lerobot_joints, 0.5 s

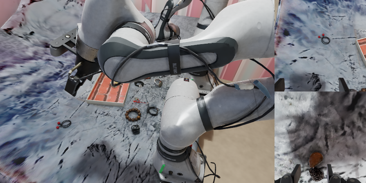R joints -6 -2 -17 -170 18 157 14, 254 -400 41, -10 18 -98, -82 -58 -2, 48. L joints 7 -63 5 -164 -1 128 10, 346 359 388, 46 -1 -89, 1 -100 1, 89. Camera -21 701 767, 30 -69 -66, -91 -40 0
{"right_j1.pos": -6.0, "right_j2.pos": -1.6, "right_j3.pos": -17.0, "right_j4.pos": -169.6, "right_j5.pos": 17.6, "right_j6.pos": 157.3, "right_j7.pos": 14.3, "right_grip.pos": 54, "left_j1.pos": 7.1, "left_j2.pos": -63.2, "left_j3.pos": 4.7, "left_j4.pos": -164.2, "left_j5.pos": -1.3, "left_j6.pos": 127.6, "left_j7.pos": 9.7, "left_grip.pos": 99}

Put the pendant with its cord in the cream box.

{"right_j1.pos": -5.1, "right_j2.pos": 5.3, "right_j3.pos": -14.9, "right_j4.pos": -167.6, "right_j5.pos": 24.3, "right_j6.pos": 160.9, "right_j7.pos": 9.1, "right_grip.pos": 53, "left_j1.pos": 7.1, "left_j2.pos": -63.2, "left_j3.pos": 4.7, "left_j4.pos": -164.2, "left_j5.pos": -1.3, "left_j6.pos": 127.6, "left_j7.pos": 9.7, "left_grip.pos": 99}
